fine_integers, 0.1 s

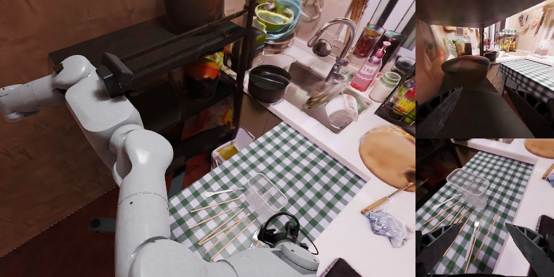R 240 -505 202, 47 28 -84, 47 -88 -3, 82. L 250 406 210, 90 -36 -26, -37 -93 0, 83. Camera -65 -520 966, 39 48 -79, 78 -63 0
23993,-50543,20246,-27797,-6771,-8199,8209,25010,40584,20988,22788,-4377,17539,8260

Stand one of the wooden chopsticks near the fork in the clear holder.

24037,-50474,20024,-27797,-6771,-8199,8209,25010,40584,20988,22788,-4377,17539,8260
